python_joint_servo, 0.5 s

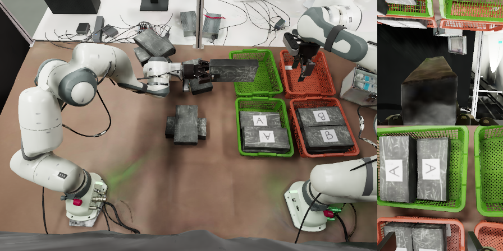R joints -5 -2 15 -111 1 96 -83, 475 -436 335, -22 -3 -97, 97 4 -22, 88. L joints -18 38 -23 -99 -110 124 -38, 528 -88 277, 3 -100 0, 100 3 -6, 50. Camera -171 12 1095, 44 3 -90, 4 -100 -1
right.servo_j([-0.082, -0.041, 0.268, -1.938, 0.017, 1.676, -1.453])
right.gripper.move(0.088)
left.servo_j([-0.317, 0.665, -0.406, -1.725, -1.926, 2.170, -0.665])
left.gripper.move(0.050)

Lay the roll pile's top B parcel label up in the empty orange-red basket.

right.servo_j([-0.028, -0.025, 0.321, -1.806, 0.035, 1.620, -1.333])
left.servo_j([-0.361, 0.661, -0.394, -1.693, -1.933, 2.190, -0.255])
left.gripper.move(0.010)
